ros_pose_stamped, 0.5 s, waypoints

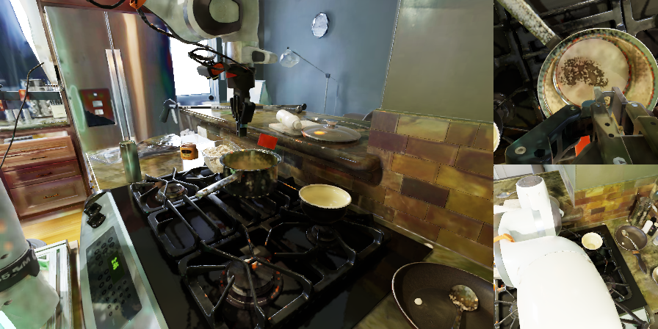R 540 16 232, -1 1 -100, 25 97 1, 14. Camera 170 -539 394, 53 77 -36, 82 -57 -1
pose: {position: {x: 0.5402, y: 0.0165, z: 0.2322}, orientation: {x: -0.127, y: -0.992, z: -0.005, w: 0.004}}
gripper: {position: 0.0143}

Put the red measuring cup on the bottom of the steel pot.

pose: {position: {x: 0.5300, y: 0.0202, z: 0.1610}, orientation: {x: -0.045, y: -0.998, z: 0.001, w: -0.043}}
gripper: {position: 0.0004}
